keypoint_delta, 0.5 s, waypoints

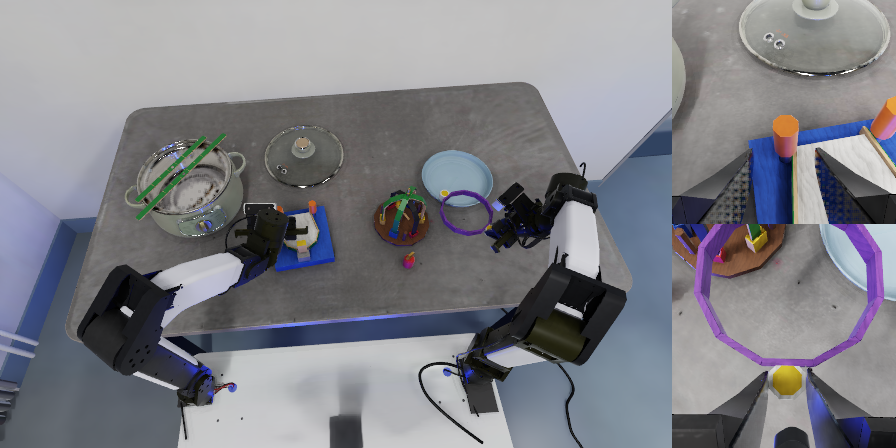R 344 770 424, -34 87 35, 75 2 66, 22. L -165 799 479, -1 57 82, 100 0 1, 38. Camera 891, -2 87 50, 100 2 0

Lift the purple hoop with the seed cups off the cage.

R515548474524501525494500493 L500500500
